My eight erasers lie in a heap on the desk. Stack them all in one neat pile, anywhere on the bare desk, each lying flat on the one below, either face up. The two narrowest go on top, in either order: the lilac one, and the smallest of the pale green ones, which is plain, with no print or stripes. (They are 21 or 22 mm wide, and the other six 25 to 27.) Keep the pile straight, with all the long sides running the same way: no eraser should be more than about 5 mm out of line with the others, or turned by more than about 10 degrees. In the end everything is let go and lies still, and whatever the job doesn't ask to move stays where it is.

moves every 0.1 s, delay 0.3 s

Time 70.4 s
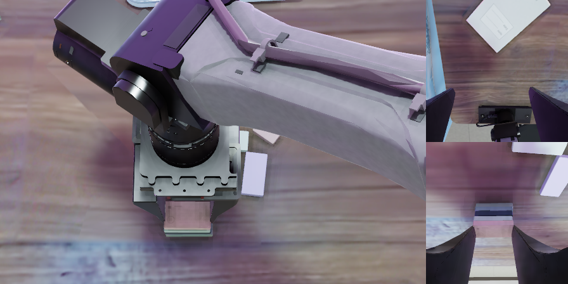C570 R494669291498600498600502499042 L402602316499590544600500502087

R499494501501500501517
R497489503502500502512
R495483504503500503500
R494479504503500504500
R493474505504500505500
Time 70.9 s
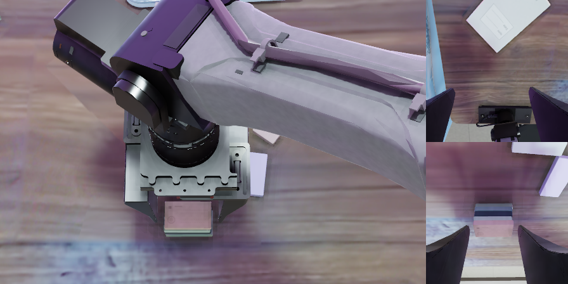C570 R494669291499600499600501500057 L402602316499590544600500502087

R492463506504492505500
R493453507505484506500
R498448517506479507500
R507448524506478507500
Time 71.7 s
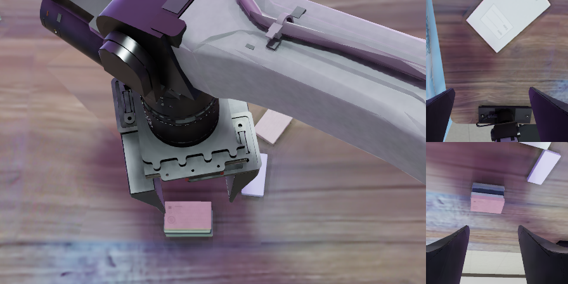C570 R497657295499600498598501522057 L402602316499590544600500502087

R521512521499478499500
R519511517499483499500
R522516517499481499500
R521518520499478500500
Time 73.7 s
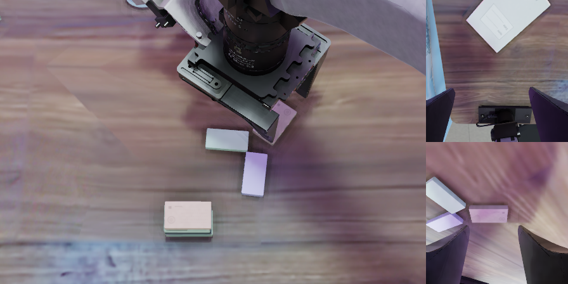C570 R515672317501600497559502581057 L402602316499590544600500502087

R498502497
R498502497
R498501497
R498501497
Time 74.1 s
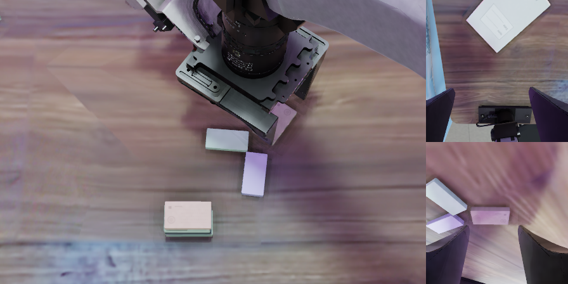C570 R515673317501600497559502581057 L402602316499590544600500502087

R498501498
R499501499
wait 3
R497502499500501501500
R496504498500503501500
R497506497
R498507497
R499507498
R499506499
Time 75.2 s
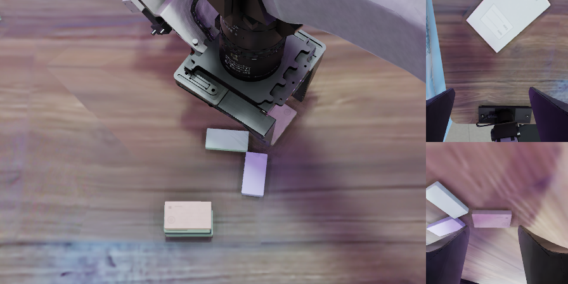C570 R515674316500600498559502581057 L402602316499590544600500502087

R499504499
R499501499
hold
hold
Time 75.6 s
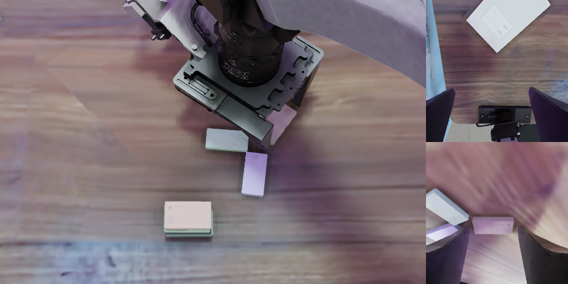C570 R515676316500600497559502581057 L402602316499590544600500502087

hold
R499497500501500501476
R498494502502500501476
R497488504503499502487
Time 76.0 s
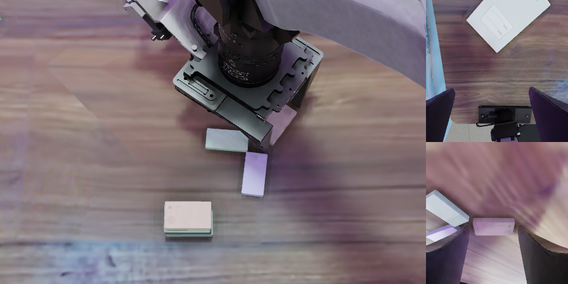C570 R514676316500600497560502580057 L402602316499590544600500502087

R495483506504500503492
R495478506504500503493
R495473507505500504493
R496464510505508504490
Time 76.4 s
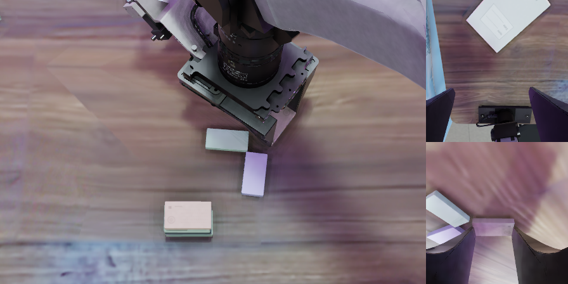C570 R514676316500600497560502580042 L402602316499590544600500502087

R497455513506516505490
R490447509507522506490
R484442502507525507490
R478446494507526506490
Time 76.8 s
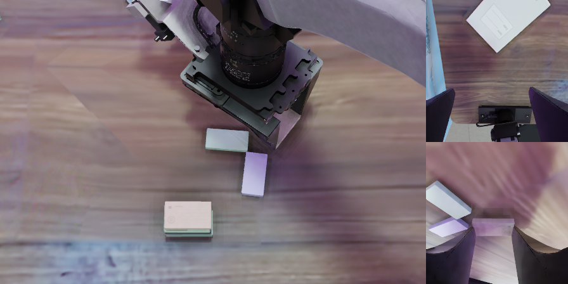C570 R515673314502600495564503577042 L402602316499590544600500502087

R475452489507527506490
R473467480505527505490
R475478474503528503490
R474485474503529504490
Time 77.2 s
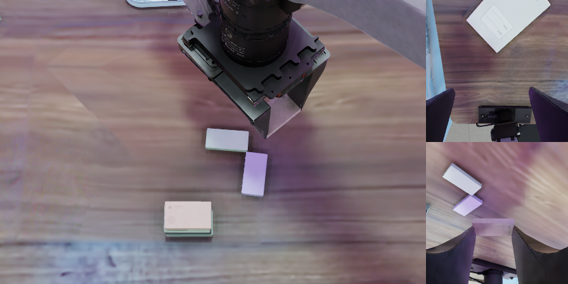C570 R512661311500600496580502560042 L402602316499590544600500502087

R473490474503530504490
R474494473503530504490
R474496475503529504490
R483493483502522503490
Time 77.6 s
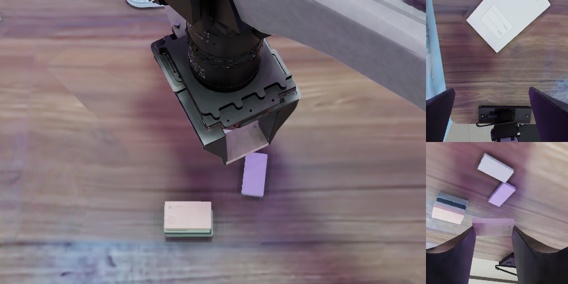C570 R504659302499600497593502538042 L402602316499590544600500502087

R485492487502520503490
R485492489503519503490
R485493487503517503490
R488491490503514503490
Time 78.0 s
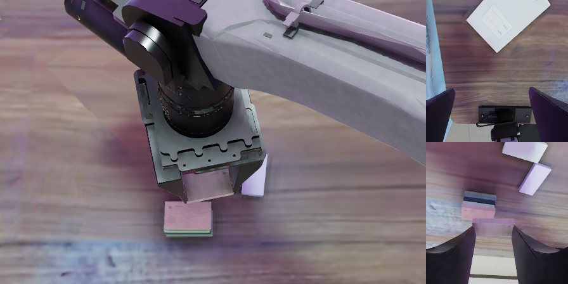C570 R497661294498600497599502515042 L402602316499590544600500502087

R494493496503510503490
R497495501503506502490
R500497502502503501490
R500498502
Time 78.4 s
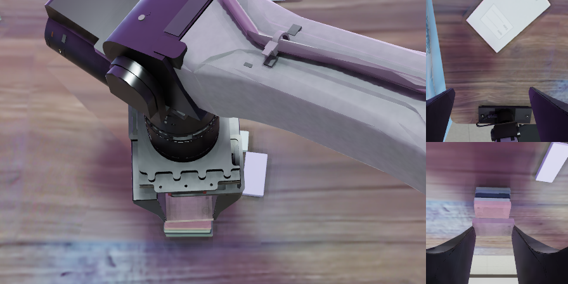C570 R494663290499600498600502502042 L402602316499590544600500502087

R500500501501500500490
R501502501
R501502502
R501502501
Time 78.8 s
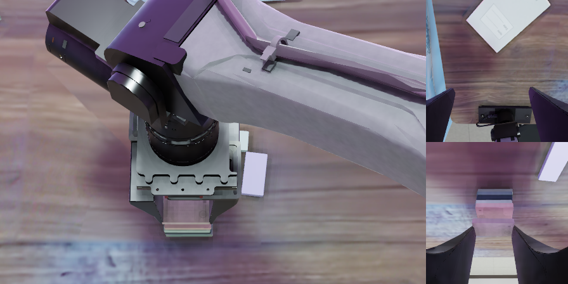C570 R494664290498600498600502499042 L402602316499590544600500502087

R501501501
R501501502
R501500502
R501500501
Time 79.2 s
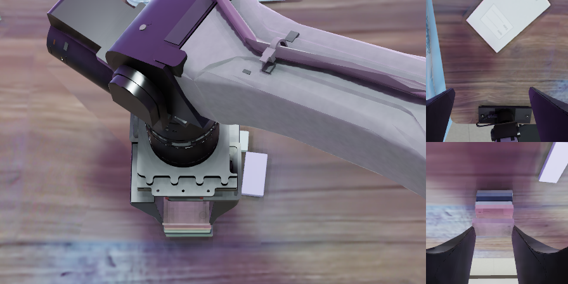C570 R494665290498600498600502499042 L402602316499590544600500502087

R501500501
R501503501
R501506500500498499490
R502506500
R502506500
R501505500
R501504501
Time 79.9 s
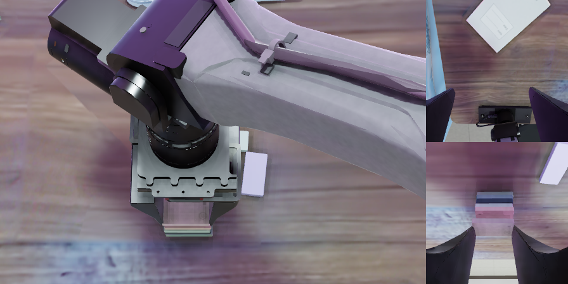C570 R494666290498600498600502499042 L402602316499590544600500502087

R501502501
hold
hold
hold
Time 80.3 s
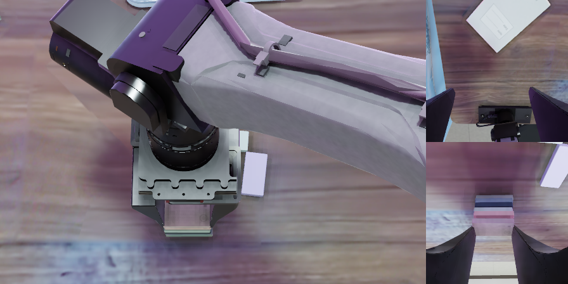C570 R494667290499600498600501499042 L402602316499590544600500502087

R500497501501499501517
R499494502502499502517
R497489503503499503512
R496484504503499504500
R495479504504499504500
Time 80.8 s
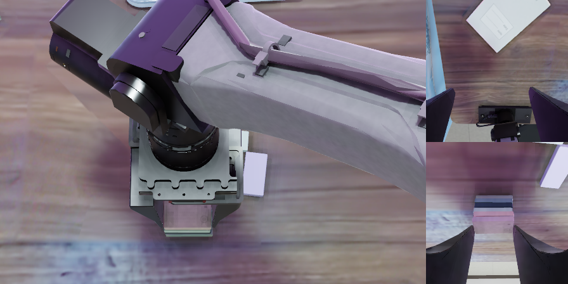C570 R494667290499600498600501500057 L402602316499590544600500502087

R495474504504500505500
R498463511504503505500
R499454517505506506500
R502465530505506505500
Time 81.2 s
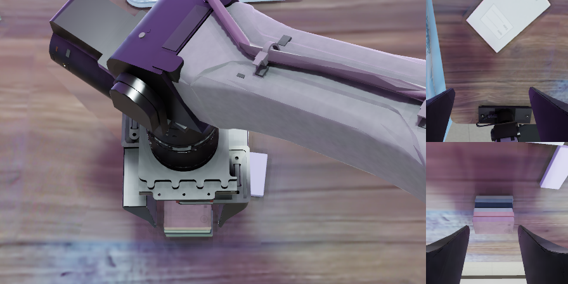C570 R494667289499600497600501500057 L402602316499590544600500502087

R508481541504506504500
R511492538503504502500
R513506534502502500500
R513516532501501500500
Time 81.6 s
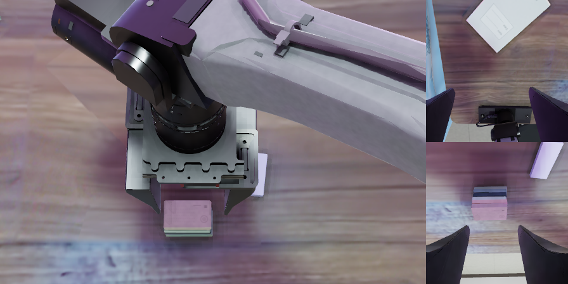C570 R496660295498600498600502496057 L402602316499590544600500502087

R515521534501501500500
R513515525
R511510524502501500500
R509507525503502501500
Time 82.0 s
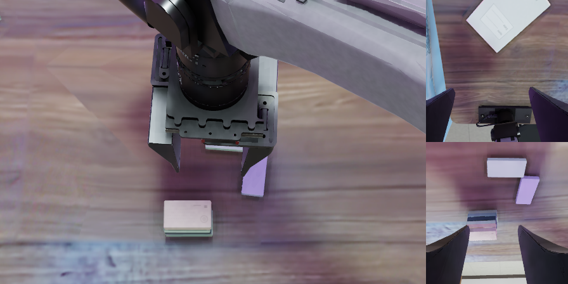C570 R500665304498600498600502492057 L402602316499590544600500502087

R509507527503503501500
R509505526502502500500
R505501521503501500500
R500499515503500501500
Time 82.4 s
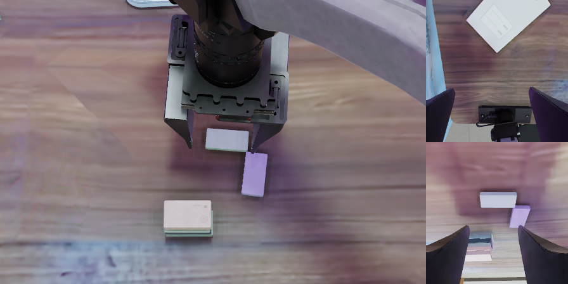C570 R503669310497600498600502491057 L402602316499590544600500502087

R498498509503499501500
R497499506503499501500
R498500503502499500500
R499502501
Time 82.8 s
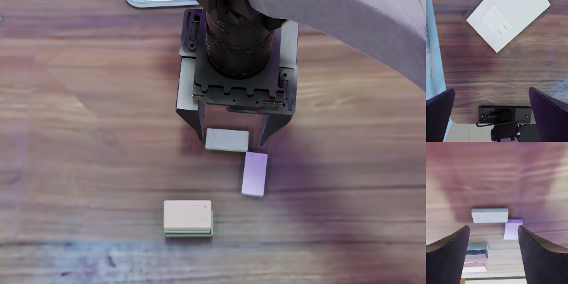C570 R505672312498600497600502491057 L402602316499590544600500502087

R500503498500499499500
R500504498
R501504498
R501503499
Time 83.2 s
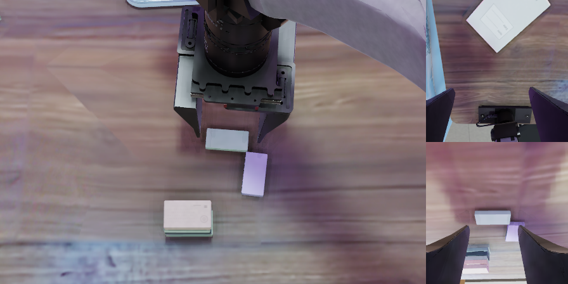C570 R504672313497600499600503491057 L402602316499590544600500502087

R501502500
hold
hold
R500504500
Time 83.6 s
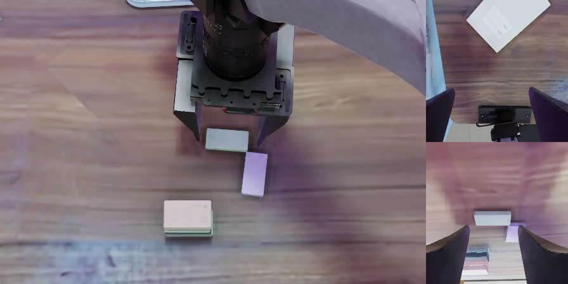C570 R504673312498600498600502491057 L402602316499590544600500502087

R499506500
R500507500
R501507500
R501506500501500498500
R501505500
R501503501
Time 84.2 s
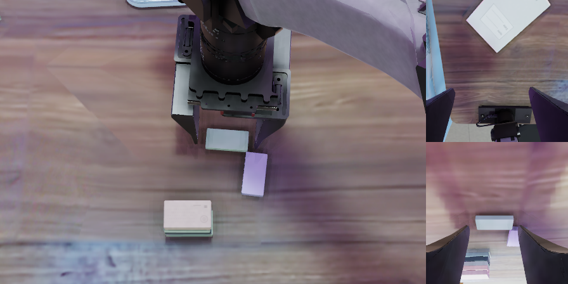C570 R503675312498600498600502492057 L402602316499590544600500502087

R502502502
R502501502
R502500502
R502500502
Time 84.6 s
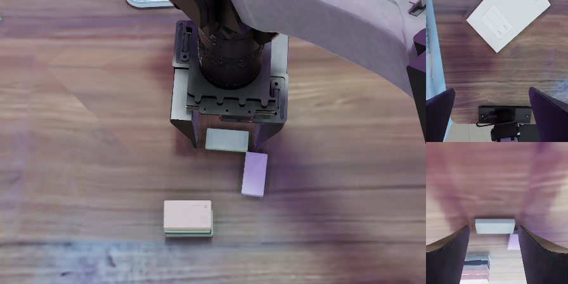C570 R503676312498600498600501493057 L402602316499590544600500502087

R502500502
R502500502
hold
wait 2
R499497501500500501475
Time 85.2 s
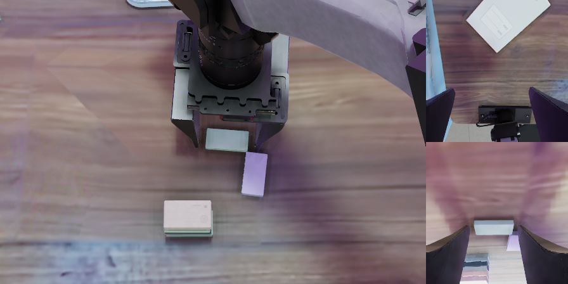C570 R504676312499600499600501493057 L402602316499590544600500502087

R498494502501500502475
R497488504502500503486
R495482506503500504492
R495478507504500504492
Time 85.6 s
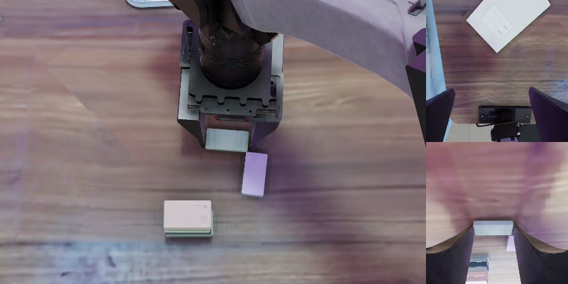C570 R504676312499600499600500493041 L402602316499590544600500502087

R494473507504500504492
R494462507505499505490
R492452508506498506490
R489441505507498507490
R487436502507497507490
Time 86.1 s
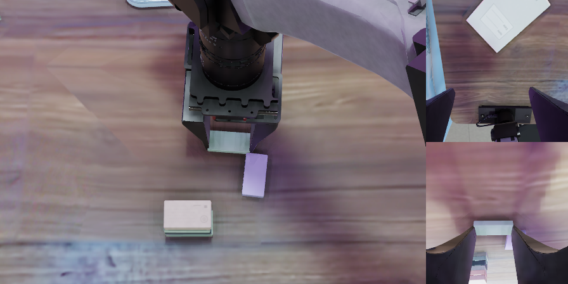C570 R505675311501600497600499493041 L402602316499590544600500502087

R484446488505497505490
R482457476504496504490
R486470480503498504490
R482479480505499506490
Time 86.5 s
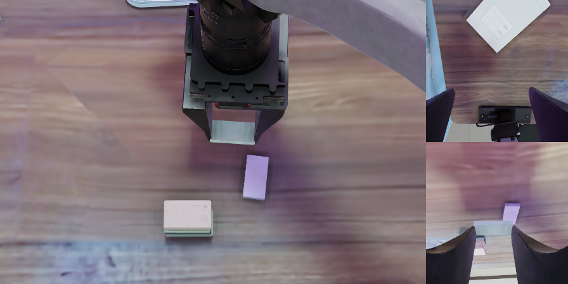C570 R504662309501600498600499495041 L402602316499590544600500502087

R481486477505500506490
R484489479503500505490
R486492479502500504490
R489494482502501504490
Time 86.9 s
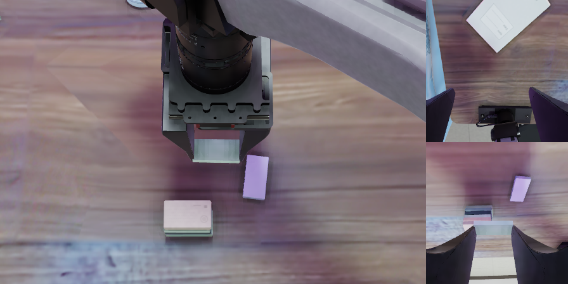C570 R499658301500600499600500499041 L402602316499590544600500502087

R489494480502500504490
R489492482502500504490
R493493489502501503490
R496495495501501503490
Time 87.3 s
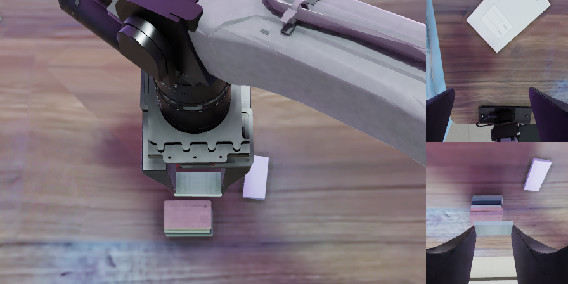C570 R496661294500600499600500501041 L402602316499590544600500502087

R498496499
R498497499501501502490
R498498499500501501490
R498500499
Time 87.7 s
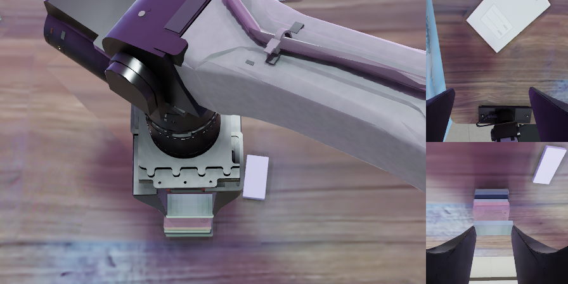C570 R494662291500600499600500501041 L402602316499590544600500502087

R498500499500500501490
R499501499
hold
hold
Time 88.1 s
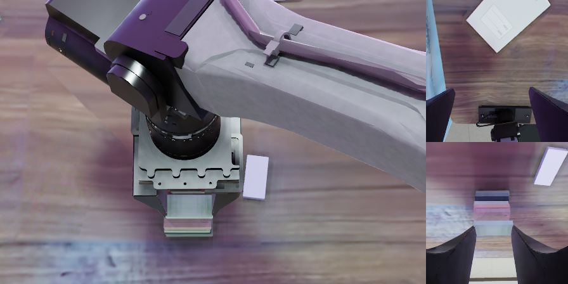C570 R494663291500600500600500500041 L402602316499590544600500502087

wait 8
R498502498
R497504496
R498505496
R500505498
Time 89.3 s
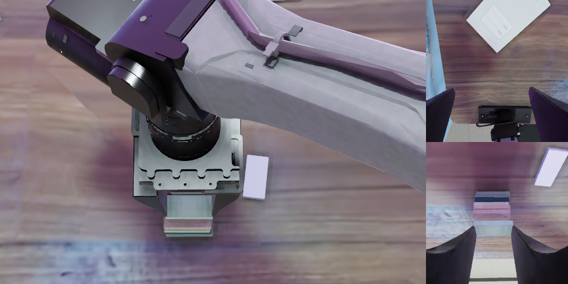C570 R494663291499600500600501500041 L402602316499590544600500502087

R500505499
R500504500
R500503500
R500503500
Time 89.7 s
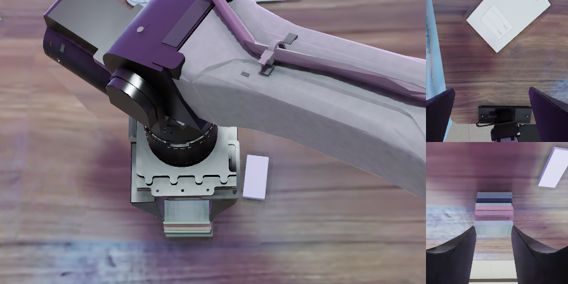C570 R494665290499600500600501501041 L402602316499590544600500502087

R501503499
R501503499
R501502499
hold
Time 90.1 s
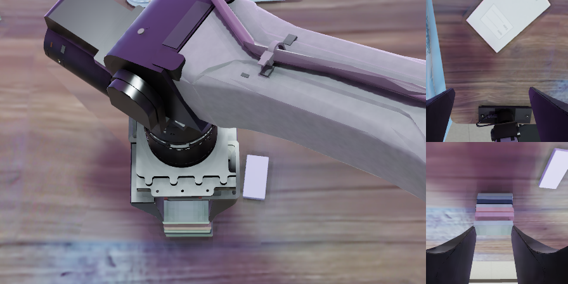C570 R494665290499600500600501501041 L402602316499590544600500502087

hold
hold
R499497501500500501517
R498494502501500501517
R497489503502500503512
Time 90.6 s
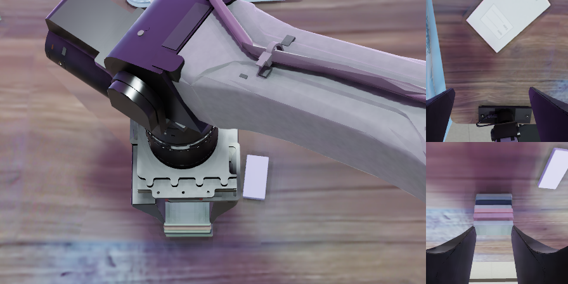C570 R494666290499600500600501501041 L402602316499590544600500502087

R495483504503500504500
R495479504503500504500
R494474504503500505500
R496463509503504506500
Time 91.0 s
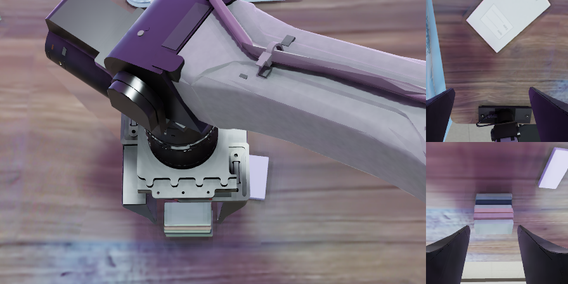C570 R494666290499600500600501501056 L402602316499590544600500502087

R498453514503507507500
R508462521504507507478
R519476528505507507478
R521486523504504505487
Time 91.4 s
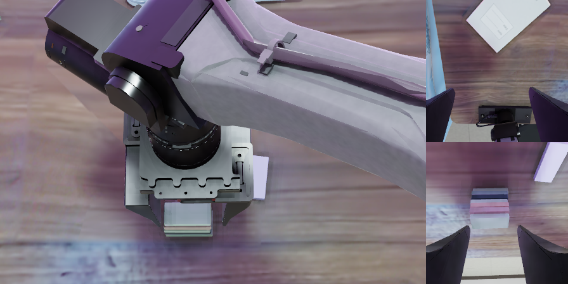C570 R495662289501600497600499499056 L402602316499590544600500502087

R524501518502502503500
R523511517502501503500
R522511516502501502500
R521510513501501501500
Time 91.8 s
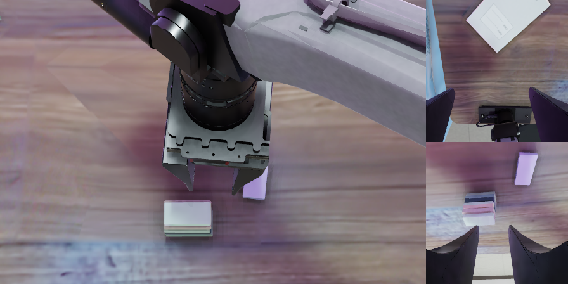C570 R501660297497600499599503490035 L402602316499590544600500502087

R516509511501500501500
R515510510500500501500
R513509508
R511509507499500500500
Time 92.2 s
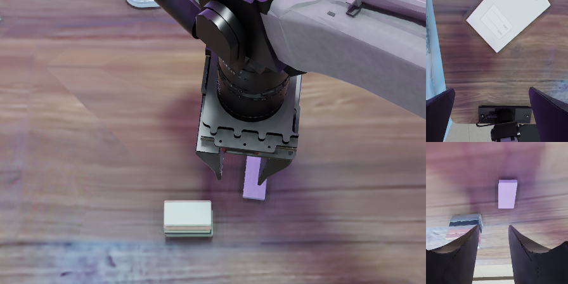C570 R508667301497600499599502486035 L402602316499590544600500502087

R509508505
R507507505
R504506501499498499500
R501505499500497499500
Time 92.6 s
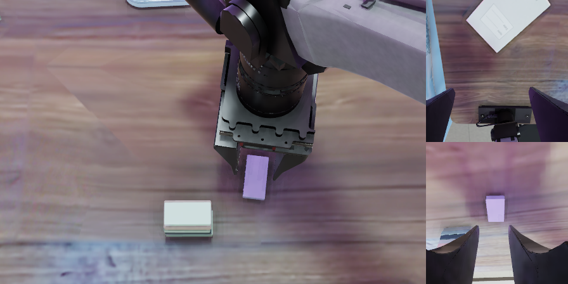C570 R511670303497600498599503485034 L402602316499590544600500502087

R498505497501496499500
R498503498501496499500
R498502498500497499500
R500502499
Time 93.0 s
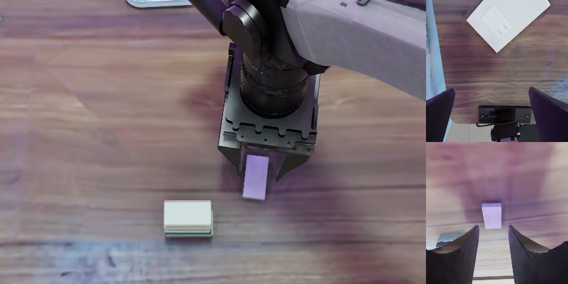C570 R511672303498600498599502485034 L402602316499590544600500502087

hold
hold
hold
hold
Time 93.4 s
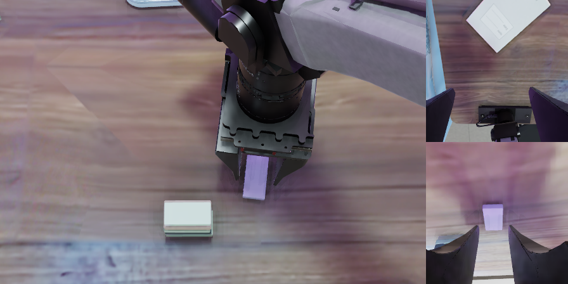C570 R511673302498600497599501486034 L402602316499590544600500502087

R500502501502497500500
R500505501503496500500
R501507500502497500500
R502506500
R502505501
R502504501
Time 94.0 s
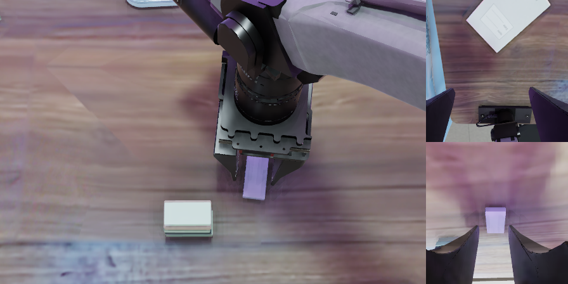C570 R510674302497600498599503489034 L402602316499590544600500502087

R502503501
R503502501
R502501501
R502501501
